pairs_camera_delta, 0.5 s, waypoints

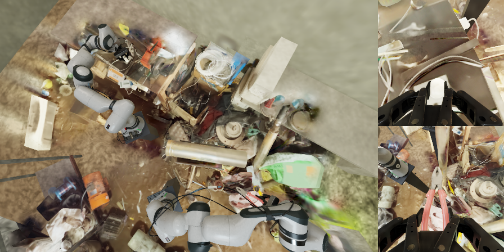R 396 451 921, -40 -2 91, 59 -77 24, 59. L -606 -639 1481, 14 34 93, -83 56 -8, 32. Camera 1394, 0 -14 -99

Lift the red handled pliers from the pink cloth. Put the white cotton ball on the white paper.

R: position x=+3 y=-1 z=+1 rotation rx=-0.6 ry=+0.7 rz=-0.5 grip=-40 | L: position x=+0 y=+2 z=-1 rotation rx=-0.3 ry=-0.5 rz=-0.7 grip=-32
